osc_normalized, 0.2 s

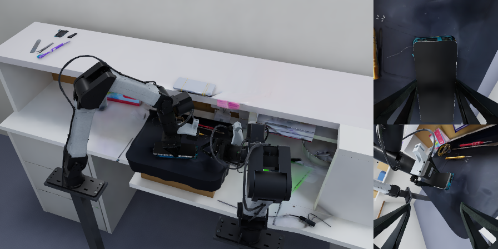R 219 -123 251, 24 86 -45, 51 -51 -69, 97. L 262 28 180, 4 -21 -98, -97 -26 1, 69. Camera -612 -325 1144, 70 25 -67, 34 -94 0

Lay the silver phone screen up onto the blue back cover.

[0.000, 0.000, 0.000, 0.000, 0.000, 0.000, -1.00, 0.001, -0.001, -0.007, 0.000, 0.000, 0.000, -0.13]
